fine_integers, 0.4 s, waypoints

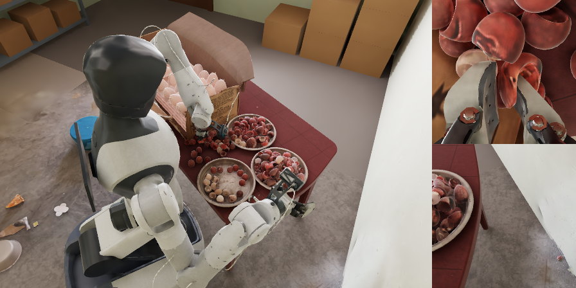R 458 -344 288, 93 25 -27, 26 -97 -3, 126. L 313 231 43, 5 28 -96, -57 -78 -26, 10. Camera 3 -717 1123, 25 61 -75, 93 -38 0
45827,-34397,28756,-23571,-2853,-17745,12620,31346,23082,4269,-27188,8676,509,1005

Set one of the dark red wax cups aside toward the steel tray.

45827,-34397,28756,-23571,-2853,-17745,12620,31226,21725,8750,-27184,8670,490,0
